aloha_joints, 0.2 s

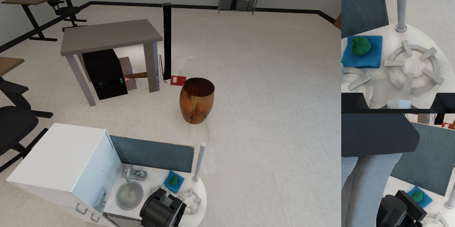R joints -22 121 9 71 2 2, 250 -108 40, 68 -32 -66, -43 -91 0, 34. Camera 38 -109 1031, 68 8 -73, 12 -99 0
[-0.391, 2.115, 0.150, 1.245, 0.036, 0.033, 0.46]

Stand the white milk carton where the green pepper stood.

[-0.391, 2.019, 0.143, 1.157, 0.036, 0.033, 0.29]
